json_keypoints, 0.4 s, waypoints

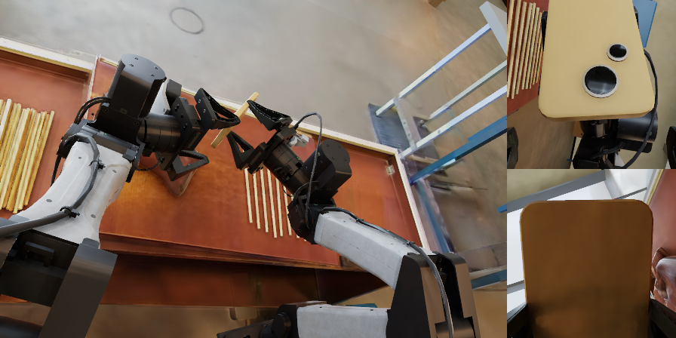R 384 -173 217, 88 47 -10, -22 20 -96, 75. L 321 -88 245, 6 -98 -20, 18 -19 97, 98. Camera 7 200 728, 40 -53 -75, -26 -85 47
{"right": {"points": [279.3, -229.2, 229.4, 394.7, -182.0, 262.7, 374.0, -163.1, 171.8]}, "left": {"points": [313.5, 29.6, 269.0, 331.3, -98.8, 302.1, 310.5, -76.6, 187.9]}}

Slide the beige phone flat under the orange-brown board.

{"right": {"points": [279.7, -229.2, 232.4, 392.7, -179.7, 262.3, 376.3, -163.7, 182.4]}, "left": {"points": [332.7, 14.6, 270.9, 345.2, -114.4, 304.1, 322.8, -91.7, 190.3]}}
